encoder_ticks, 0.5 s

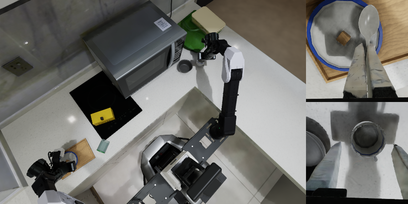R joints -35 139 -110 41 -2 4, 409 -612 68, 28 -22 -93, -63 -78 -1, 68. L joints 18 140 -100 39 -17 44, 441 438 42, 30 -16 -94, -49 -87 0, 5. Camera 164 69 926, 26 -23 -94, -66 -75 0
1650,3631,792,2518,2027,2096,68,2247,3643,906,2488,1859,2552,5

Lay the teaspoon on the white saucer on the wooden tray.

1650,3631,792,2518,2027,2096,70,2247,3656,940,2447,1852,2556,0
